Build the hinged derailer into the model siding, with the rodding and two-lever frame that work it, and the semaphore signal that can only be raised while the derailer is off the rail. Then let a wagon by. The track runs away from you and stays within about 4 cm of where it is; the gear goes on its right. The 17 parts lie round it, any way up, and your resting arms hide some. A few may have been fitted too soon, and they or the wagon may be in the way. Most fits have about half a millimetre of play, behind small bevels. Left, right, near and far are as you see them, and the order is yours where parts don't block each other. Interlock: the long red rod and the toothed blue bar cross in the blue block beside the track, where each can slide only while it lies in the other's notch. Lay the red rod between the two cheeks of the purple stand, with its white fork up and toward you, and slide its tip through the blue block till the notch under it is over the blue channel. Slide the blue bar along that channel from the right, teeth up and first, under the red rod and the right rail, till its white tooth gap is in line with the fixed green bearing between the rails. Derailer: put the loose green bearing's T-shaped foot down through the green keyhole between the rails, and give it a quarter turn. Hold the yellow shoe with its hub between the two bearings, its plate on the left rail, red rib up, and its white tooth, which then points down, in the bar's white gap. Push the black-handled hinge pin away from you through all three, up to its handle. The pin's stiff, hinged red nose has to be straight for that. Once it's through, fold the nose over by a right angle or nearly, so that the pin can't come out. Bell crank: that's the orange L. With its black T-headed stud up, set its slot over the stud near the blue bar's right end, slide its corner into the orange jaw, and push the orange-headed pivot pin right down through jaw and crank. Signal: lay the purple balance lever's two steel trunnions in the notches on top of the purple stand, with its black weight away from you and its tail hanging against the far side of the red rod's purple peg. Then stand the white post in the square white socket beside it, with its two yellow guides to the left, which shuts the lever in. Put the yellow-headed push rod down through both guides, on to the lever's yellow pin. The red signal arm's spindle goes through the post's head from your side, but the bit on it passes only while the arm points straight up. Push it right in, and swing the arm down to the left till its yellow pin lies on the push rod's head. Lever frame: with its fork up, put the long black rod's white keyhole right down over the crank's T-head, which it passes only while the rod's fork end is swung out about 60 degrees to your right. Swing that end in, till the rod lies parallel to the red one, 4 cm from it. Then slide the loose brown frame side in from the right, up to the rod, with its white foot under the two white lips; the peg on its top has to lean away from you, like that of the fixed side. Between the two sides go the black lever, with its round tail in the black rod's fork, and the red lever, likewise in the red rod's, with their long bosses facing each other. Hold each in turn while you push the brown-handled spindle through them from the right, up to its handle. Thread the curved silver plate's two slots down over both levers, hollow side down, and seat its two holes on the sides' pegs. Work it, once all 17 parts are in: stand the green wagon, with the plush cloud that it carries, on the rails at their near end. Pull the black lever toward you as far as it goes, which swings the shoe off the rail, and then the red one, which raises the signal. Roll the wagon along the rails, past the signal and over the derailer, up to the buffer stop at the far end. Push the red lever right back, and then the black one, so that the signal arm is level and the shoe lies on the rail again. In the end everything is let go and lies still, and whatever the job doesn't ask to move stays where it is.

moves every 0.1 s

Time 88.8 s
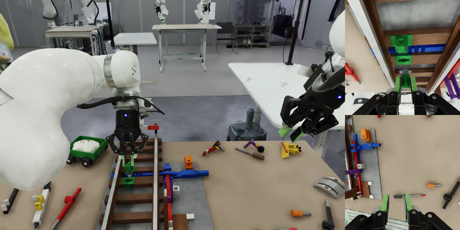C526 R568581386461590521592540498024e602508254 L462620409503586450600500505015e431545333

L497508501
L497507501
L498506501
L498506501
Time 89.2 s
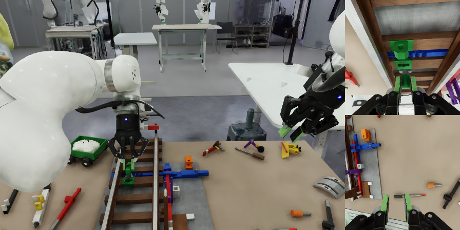C526 R568581386461590521592540498024e602508254 L462623409503586450600500505015e432545332

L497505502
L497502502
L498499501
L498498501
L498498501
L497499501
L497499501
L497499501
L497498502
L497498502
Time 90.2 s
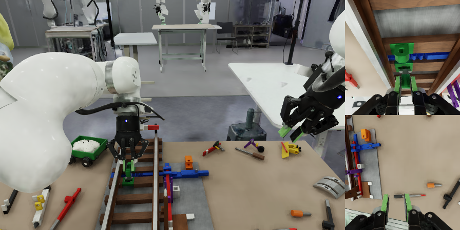C526 R568581386461590521592540498024e602508254 L462624409503586450600500505015e432545333

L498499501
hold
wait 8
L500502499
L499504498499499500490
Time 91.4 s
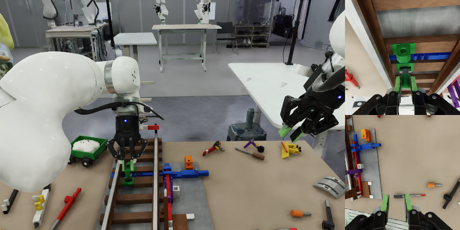C526 R568581386461590521592540498024e602508254 L461625409503586450600500506015e431545333

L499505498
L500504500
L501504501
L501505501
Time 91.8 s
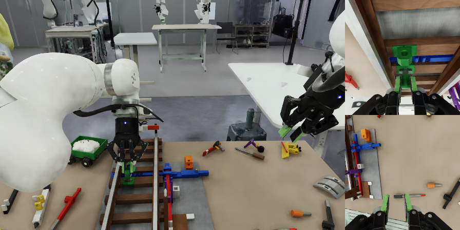C526 R568581386461590521592540498024e602508254 L461626409503586449600500506015e432545333

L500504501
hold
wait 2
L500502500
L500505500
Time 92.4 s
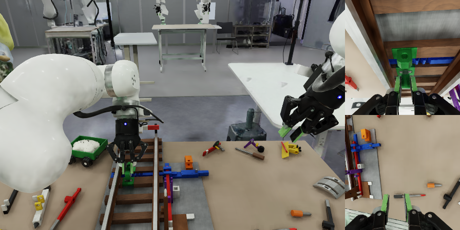C526 R568581386461590521592540498024e602508254 L461627409503586449600500506015e432546333

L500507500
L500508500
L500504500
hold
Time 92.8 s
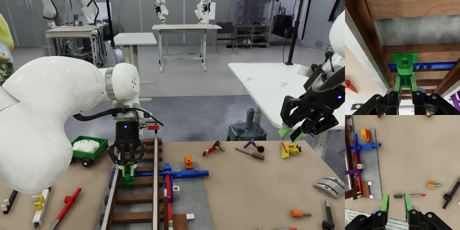C526 R568581386461590521592540498024e602508254 L461629409503586449600500506015e432546333

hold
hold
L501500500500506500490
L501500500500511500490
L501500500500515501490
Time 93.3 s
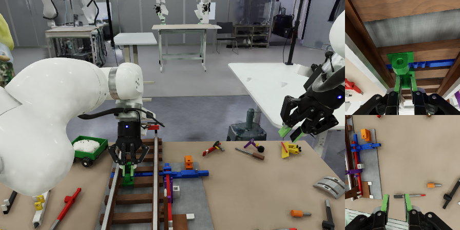C526 R568581386461590521592540498024e602508254 L461629409498586449600499495015e433548333

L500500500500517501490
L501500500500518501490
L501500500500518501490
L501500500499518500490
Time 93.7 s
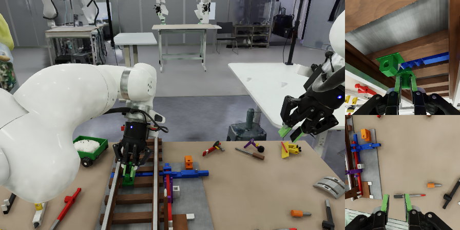C526 R568581386461590521592540498024e602508254 L462629409484586452595500468015e435551334

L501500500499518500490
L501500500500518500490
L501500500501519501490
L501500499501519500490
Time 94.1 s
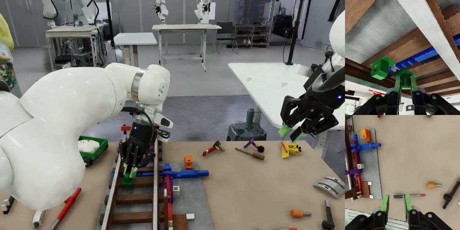C526 R568581386461590521592540498024e602508254 L462629409471586458582500443015e438552332

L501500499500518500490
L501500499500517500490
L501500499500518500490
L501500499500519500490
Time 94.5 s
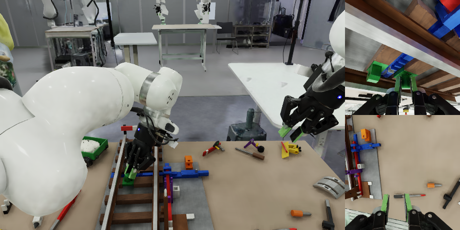C526 R568581386461590521592540498024e602508254 L462629409461586467564500423015e441549327

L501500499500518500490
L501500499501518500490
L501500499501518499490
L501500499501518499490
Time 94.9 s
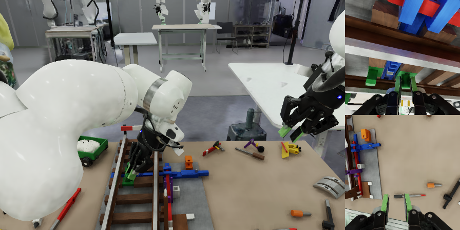C526 R568581386461590521592540498024e602508254 L462629409453586479540500408015e442543320

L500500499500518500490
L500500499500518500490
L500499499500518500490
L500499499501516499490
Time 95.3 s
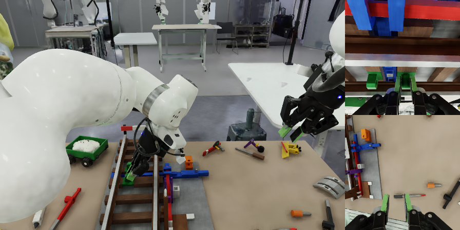C526 R568581386461590521592540498024e602508254 L462629408449586492515499401015e442537314

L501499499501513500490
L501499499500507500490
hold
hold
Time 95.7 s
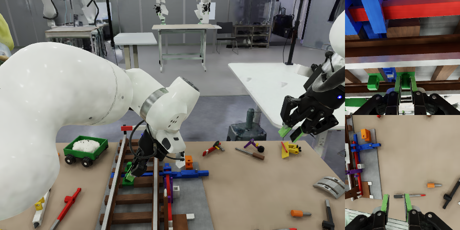C526 R568581386461590521592540498024e602508254 L462629408449586497506500400015e441534312

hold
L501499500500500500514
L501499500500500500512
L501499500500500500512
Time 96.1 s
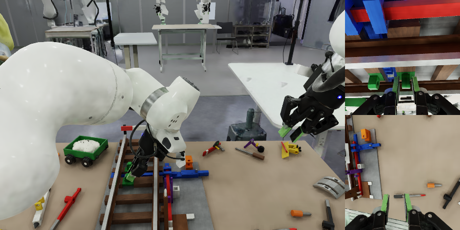C526 R568581386461590521592540498024e602508254 L463629408449586497506500400024e441534312

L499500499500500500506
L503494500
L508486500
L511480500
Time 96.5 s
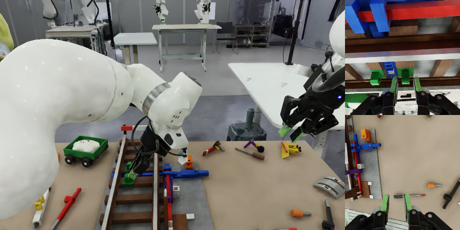C526 R568581386461590521592540498024e602508254 L465625408449586497506500400027e441533312

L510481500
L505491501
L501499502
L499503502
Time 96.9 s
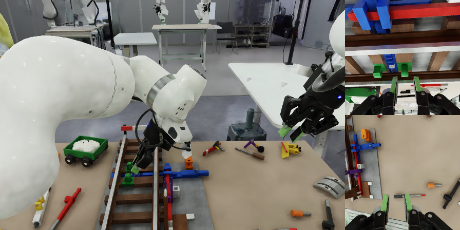C526 R568581386461590521592540498024e602508254 L467621408449586497506500400027e441534312

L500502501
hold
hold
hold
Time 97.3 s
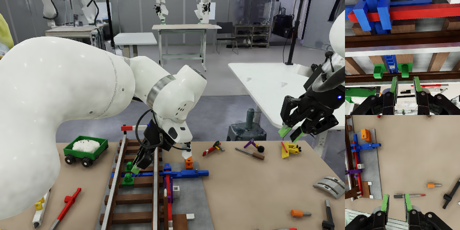C526 R568581386461590521592540498024e602508254 L467622408449586497506500400027e440533312

R506505507501496499536 L494496498503496497500
R512511515503492498536 L488492496506491494500
R517516523503490498534 L481487493508489491500
R517516526503489498525 L480486492509488491500
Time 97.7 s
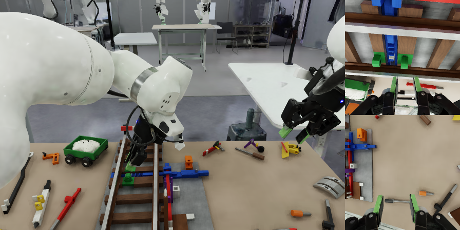C526 R573586392462590521592537511047e601506261 L462617407458591498520507402027e433525308

R516514526504489498517 L480488491509487491500
R517514525504489498509 L481488492508487491500
R516515524504489498500 L480488492508487490500
R516515525504489498500 L480487492508486490500
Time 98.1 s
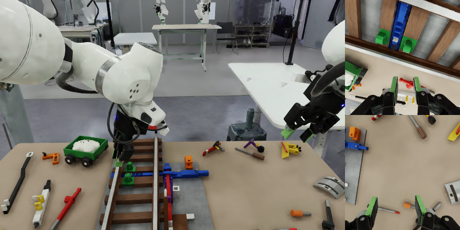C526 R581592402462590520591532528061e600505273 L454611404471596502541515410027e419514301

R517515526504489497500 L480487491507486490500
R517515525503489497500 L480487492506486490500
R516514525503489498500 L481487493505486490500
R516515525504488498500 L481488492505486490500
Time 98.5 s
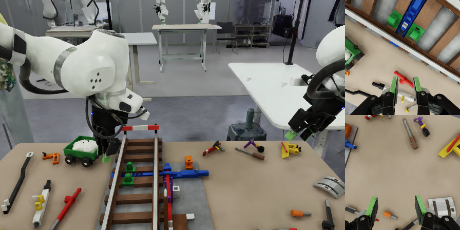C526 R588599412463591519586526544061e598506286 L445605401485599506562514422027e401507296

R517515525504489498500 L481487493505486490500
R517515525504489498500 L481488492504486490500
R517515525503489498500 L480487492503486490500
R517515524503489498500 L481487493503486490500
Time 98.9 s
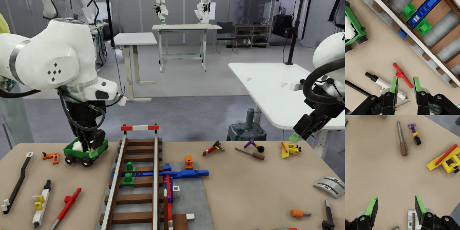C526 R595606422463591518578520559061e595508299 L437599398498600509578507438027e381505291

R517514525503488498500 L482487492503486489500
R517514525504488498500 L481488492502486489500
R517515525504489498500 L480488492502486489500
R517515524504489498500 L481487493501485489500
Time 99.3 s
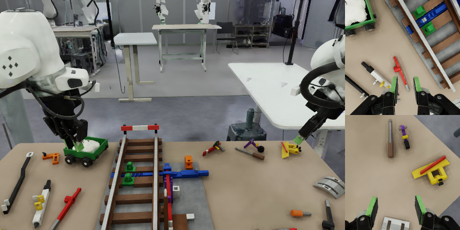C526 R602612432464591517567513573061e593513312 L429593395513598513590494457027e365506283

R516515524503489499500 L482487492500485489500
R517514525503489499500 L482487492500486489500
R518515526503488498500 L482486492500487488500
R516514525503488498500 L482487492499487488500
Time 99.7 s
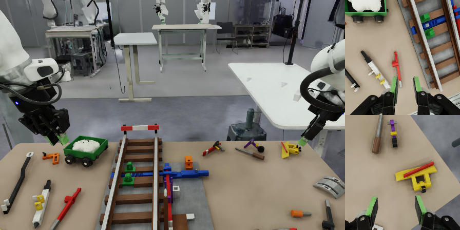C526 R610619441463592516554507584061e593521323 L421587392526595517595478477027e354510274

R508508516502493499500 L490493495499492493500
R508507513502495500500 L493495496499494495500
R507506512503493499500 L494494496498492494500
R510509515502494499500 L488492496499492492500
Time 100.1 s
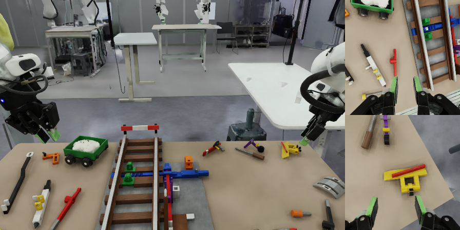C526 R614622447463592516546503589061e595526330 L417584391533593519594469488027e350512269

R506508511500496499500 L491495495499495494500
R504504509501496500500 L496498497499496496500
R504502507501496500500 L498498500499497498500
R505505506501497500500 L496497499499497497500
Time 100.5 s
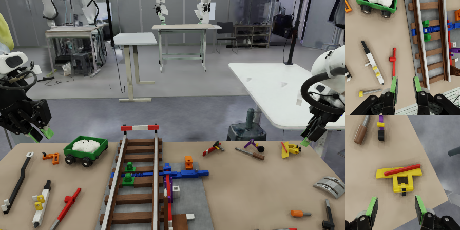C526 R616624450463592515542502591061e596529333 L415582390537591520593464494027e347514266

R503505507501497499500 L496497498499497497500
R502503507501497499500 L496497497499497497500
R504503507501497499500 L497498498499498498500
R504504506 L497498498499498497500
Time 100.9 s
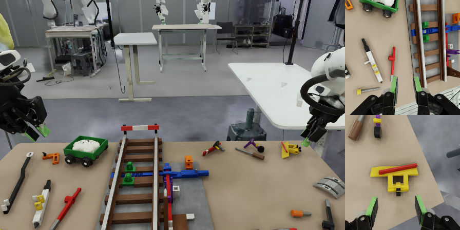C526 R618626452464592515538500592061e597532335 L413581389539590520592460498027e346515264

R502503504 L498499499
R499501502
hold
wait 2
R496508502500499500500
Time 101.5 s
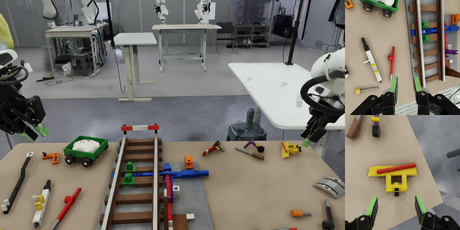C526 R618626453464592515538500593061e597533336 L413581389541589520591459499027e345516263

R494514503
R494516503
R496512503
R496508502
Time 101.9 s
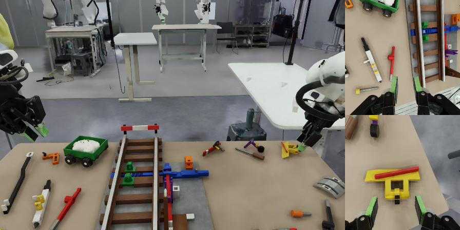C526 R615632454463592514537500593061e597534338 L413581389541589520591459499027e345516263

R497508502
R497509502
R498506501
R498506501
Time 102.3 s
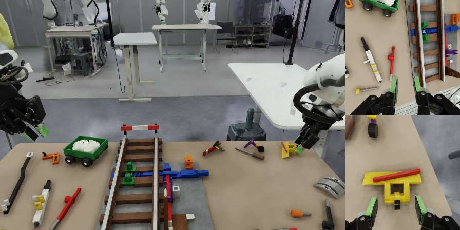C526 R614634454463592514537500593061e596535339 L413581389541589520591459499027e345516263

R498507501
R498508502
R499504501
hold
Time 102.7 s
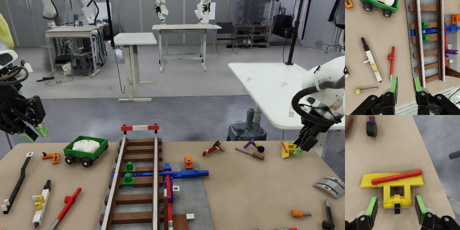C526 R614636455463592515537500593061e596536339 L413581389541589520591459499027e345516263

R500500501500499500460
R500500500500499500460
R500501500500500500460
R500501500500500500460
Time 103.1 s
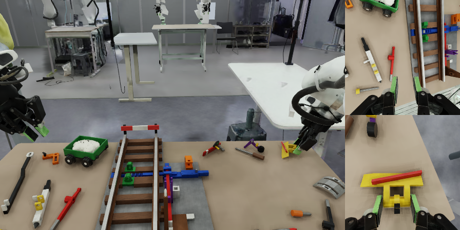C526 R614636455463592514537500593045e596536339 L413581389541589520591459499027e345516264

R500501500500500500460
R500501500500500500460
R497486499500500500460 L512497503495499499494
R494471497 L523493506490497497494
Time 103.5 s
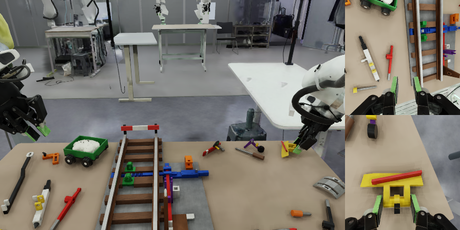C526 R613633455463592515537500593045e596535339 L416580389542589517590457502023e347515266

R494474497 L519494507493498499495
R486486491499497500490 L520493507493498499500
R478498486498495500490 L523492504489497496500
R470491484498495500490 L533490509486498496500
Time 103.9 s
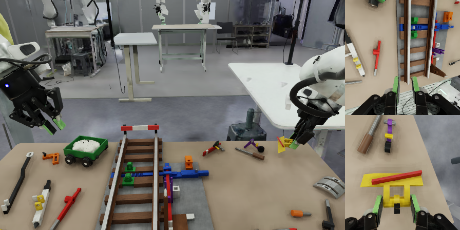C526 R605627451462592512532502595045e594531335 L426577392545589506588454511021e354510276

R470485484499495501490 L535490512486497497500
R473489483499495501490 L532490510486497497500
R473493483499495501490 L529489509487497497500
R472491484499495501490 L530489510486497497500
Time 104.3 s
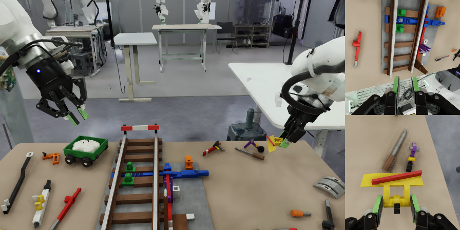C526 R593622445459591507525504597045e591525329 L440573396550586490585454524021e370506289

R472489484499495501490 L533490509486497498500
R473490484499496501490 L531490510486497498500
R472490484499496501490 L531489510487498498500
R471490484499495501490 L530489510487498498500
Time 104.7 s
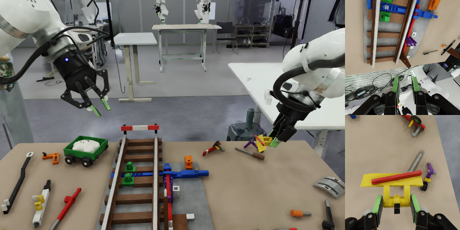C526 R581618438456590503518505598045e589520323 L454569400553581476583457537021e396507300

R472491484499495501490 L530490510486498498500
R473491484499496501490 L529489510486497498500
R473490484499496501490 L528486510486497498500
R472490484499495501490 L528494504489498499500
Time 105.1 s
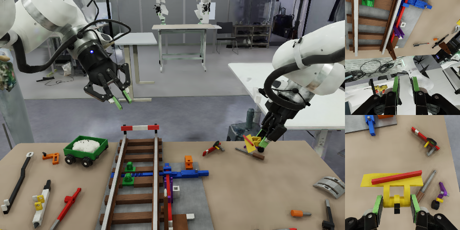C526 R568613432454589499511507599045e588517318 L468565403556574462580463547021e416517312

R472490485499495501490 L527505500491499500500
R472491485499496501490 L522516492495499500500
R472490484499496501490 L518519488
R473490484499496502490 L508514492
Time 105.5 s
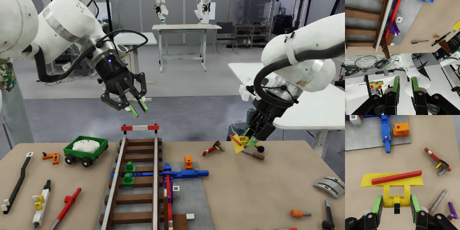C526 R556609426452588494504508600045e586515314 L478572400556571458580466550021e420520314

R473490484499496502490 L501505496
R473490485499495502490 L495498501
R471490484500495502490 L496498500
R471490485500496502490 L498500499
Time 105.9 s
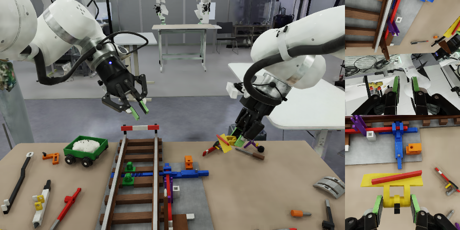C526 R544605419450586490496509600045e585513311 L477572400556571459580466550021e419519313

R472491484499496502490 L498501499
R472490486499496502490 L498501499
R471490485499496502490 L498501499
R472489485500496502490 L498500500
